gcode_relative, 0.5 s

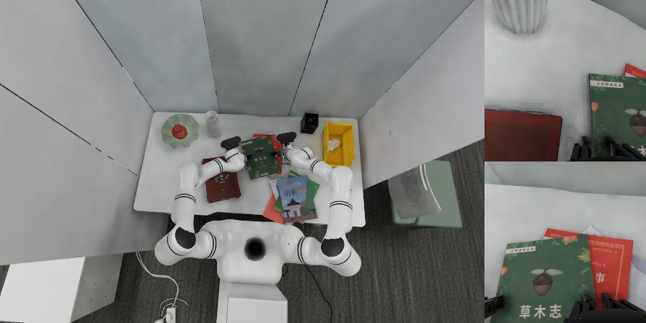R 482 -112 42, 36 24 -90, 29 -95 -14, 19. L 436 51 33, 31 -15 -94, 30 -92 24, 23. Camera 16 49 1310, 30 1 -95, 6 -100 0

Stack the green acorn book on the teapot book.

T1 G91 G1 X0.5 Y-0.1 Z-4.7 A0.0 B0.0 C0.0 S18.5
T2 G91 G1 X-0.2 Y-0.1 Z-4.2 A0.0 B0.0 C0.0 S24.3
